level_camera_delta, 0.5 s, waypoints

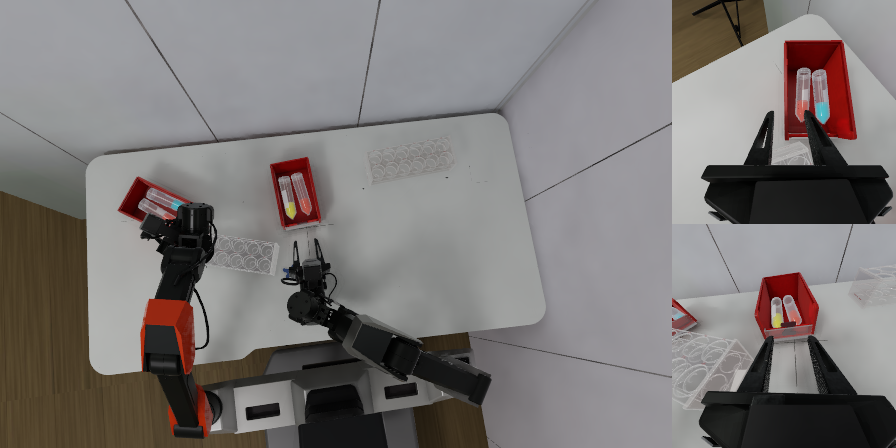R -50 1178 153, -15 19 97, 99 9 13, 42. L -392 1150 182, -72 62 33, 42 1 91, 38. Camera 1245, 2 98 17, 100 -2 0

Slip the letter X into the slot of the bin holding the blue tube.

R491492481450521538501 L500500500500500500499
